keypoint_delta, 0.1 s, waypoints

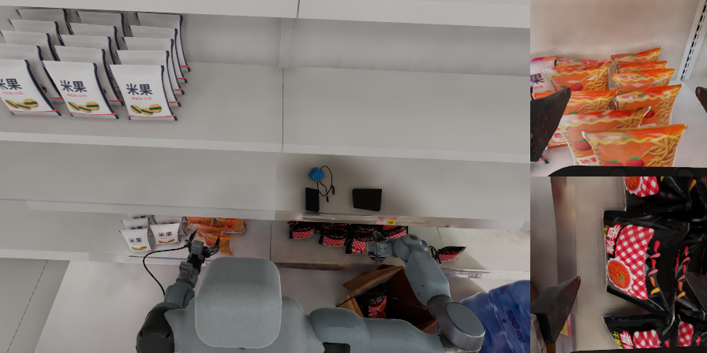R 513 1327 486, -14 92 36, -3 -37 93, 92. L -216 1217 504, 21 27 94, 98 -1 -22, 101. Camera 1602, 2 84 55, 100 -2 0

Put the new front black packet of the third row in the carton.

R503503500504502500501495507
